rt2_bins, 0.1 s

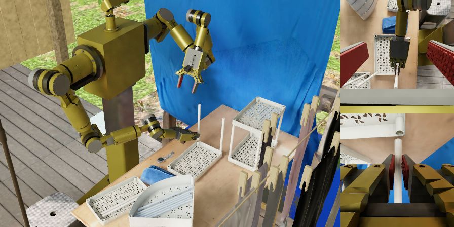R 375 200 88, 15 85 -50, -98 18 -1, 10. L 359 104 417, -3 -42 -91, -100 7 -1, 80. Camera 1217 -1297 1401, -46 68 -56, 83 56 0

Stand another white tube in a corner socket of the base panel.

0 128 129 126 130 128 128 255 128 128 128 128 128 128 0
